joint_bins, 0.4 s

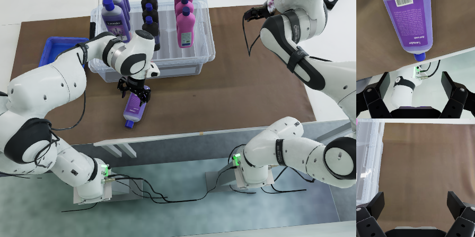R joints 28 -41 -22 -134 -21 125 14, 479 -405 377, 50 4 -87, 3 -100 -2, 88. L joints -46 -10 -2 -130 0 95 -16, 260 156 154, -32 32 -89, -51 -85 -12, 87. Camera -195 -29 1110, 35 -2 -94, -9 -100 -1

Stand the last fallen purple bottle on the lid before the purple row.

128 128 128 128 128 128 128 255 133 110 134 96 114 150 127 255
